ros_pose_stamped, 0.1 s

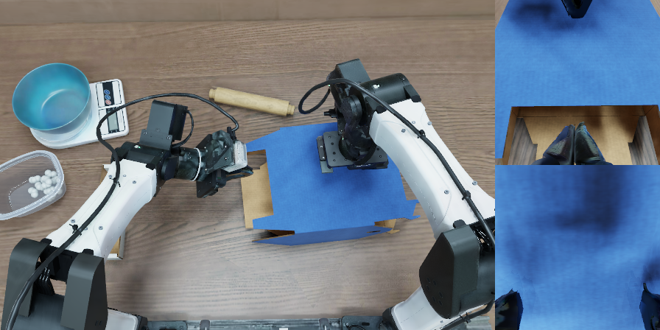R 306 -162 149, -2 1 -100, 6 -100 -1, 69. L 296 28 156, 4 -86 -51, -100 -6 3, 0. Camera 26 22 900, 36 0 -93, -2 -100 -1
right_pose: {position: {x: 0.3061, y: -0.1617, z: 0.1490}, orientation: {x: -1.000, y: -0.029, z: 0.008, w: 0.007}}
right_gripper: {position: 0.0693}
left_pose: {position: {x: 0.2962, y: 0.0281, z: 0.1561}, orientation: {x: 0.637, y: -0.591, z: 0.353, w: 0.347}}
left_gripper: {position: 0.0000}

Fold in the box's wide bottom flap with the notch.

right_pose: {position: {x: 0.2974, y: -0.1640, z: 0.1324}, orientation: {x: -0.999, y: -0.034, z: 0.026, w: -0.005}}
right_gripper: {position: 0.0696}
left_pose: {position: {x: 0.2961, y: 0.0281, z: 0.1560}, orientation: {x: 0.637, y: -0.591, z: 0.353, w: 0.347}}
